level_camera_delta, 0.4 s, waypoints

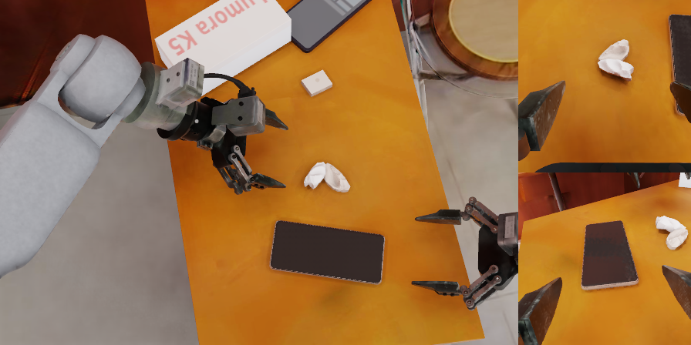R 212 863 224, -91 38 13, 14 0 99, 87. L 35 853 358, 74 67 -3, -5 0 -100, 87. Camera 923, 0 93 36, 100 0 0

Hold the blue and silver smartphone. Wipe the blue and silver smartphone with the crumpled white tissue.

R502490497500500502501 L498494498500501500501
